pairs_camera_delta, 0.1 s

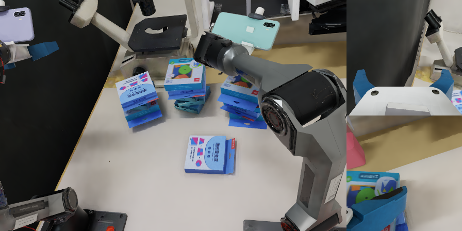R 212 -132 885, 51 -6 86, 83 30 -48, 128. L -391 -171 859, -1 -31 95, 95 -29 -8, 128. Camera 761, -21 -64 -74

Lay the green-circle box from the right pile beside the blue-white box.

R: position x=+4 y=+2 z=+3 rotation rx=-0.9 ry=+0.8 rz=-0.1 grip=+1
